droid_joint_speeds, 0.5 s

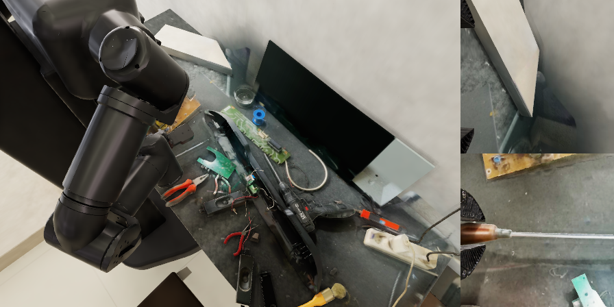R joints 60 -21 16 -137 -57 49 -43, -19 -83 51, 5 24 -97, -12 -96 -24, 27. L joints 57 12 4 -142 6 26 -1, 266 231 162, 80 -10 -59, -15 -99 -3, 105. Camera -115 -567 957, 30 35 -89, 75 -66 0

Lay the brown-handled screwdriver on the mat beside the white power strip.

[0.66, -0.09, -0.58, -0.58, -0.18, -0.29, -0.13, 1.00, 0.00, 0.00, 0.00, 0.00, 0.00, 0.00, 0.00, 0.00]
